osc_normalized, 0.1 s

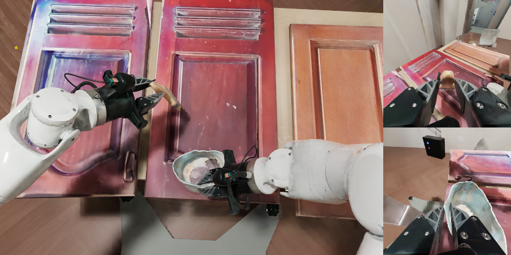R 295 8 126, -14 70 -71, 98 18 -1, 8. L 481 146 258, 54 -63 -56, -75 -66 2, 27. Camera 176 27 1001, 29 3 -96, 11 -99 0

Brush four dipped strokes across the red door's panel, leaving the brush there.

[0.000, 0.000, 0.000, 0.000, 0.000, 0.000, 0.89, 0.073, 0.051, -0.106, -0.023, -0.012, 0.033, 1.00]
